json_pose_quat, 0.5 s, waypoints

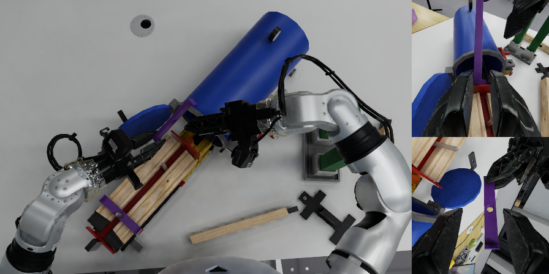R 281 20 231, 2 88 -48, -15 48 87, 40. L 270 91 205, 52 -78 -35, -80 -59 11, 14. Camera 123 12 839, 23 -1 -97, -4 -100 0
{"right": {"position": [0.281, 0.020, 0.231], "rotation": [0.047, -0.061, 0.858, 0.508], "gripper": 0.040}, "left": {"position": [0.270, 0.091, 0.205], "rotation": [0.298, 0.747, -0.344, 0.484], "gripper": 0.014}}

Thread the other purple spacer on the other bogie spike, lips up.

{"right": {"position": [0.278, 0.015, 0.230], "rotation": [0.059, -0.092, 0.852, 0.511], "gripper": 0.041}, "left": {"position": [0.263, 0.088, 0.195], "rotation": [0.301, 0.729, -0.372, 0.490], "gripper": 0.000}}
